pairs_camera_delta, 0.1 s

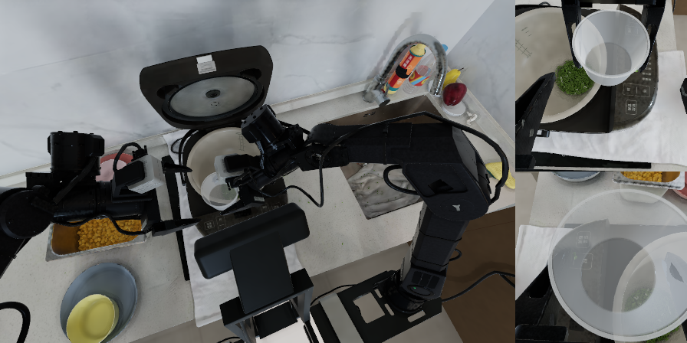R -77 49 514, -78 46 43, -30 -87 38, 71. L -131 42 449, 79 -1 62, 31 87 -39, 98. Camera 759, 1 -40 -92

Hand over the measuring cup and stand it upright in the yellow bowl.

R: position x=-1 y=+1 z=+2 rotation rx=+0.0 ry=+0.1 rz=-0.2 grip=-4 | L: grip=+1
